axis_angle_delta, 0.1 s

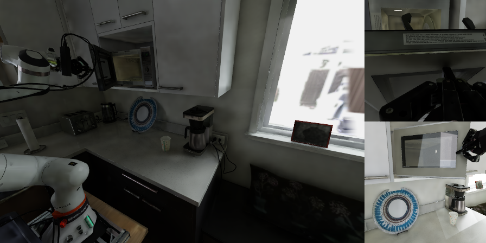R 386 232 650, 97 -11 -20, -20 3 -98, 0. Camera -152 -677 648, 82 44 -36, 47 -89 -2

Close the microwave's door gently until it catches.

position: 4.7 -5.2 -0.2; rotation: -0.28 -0.53 0.80 3.1; gripper: 0.0
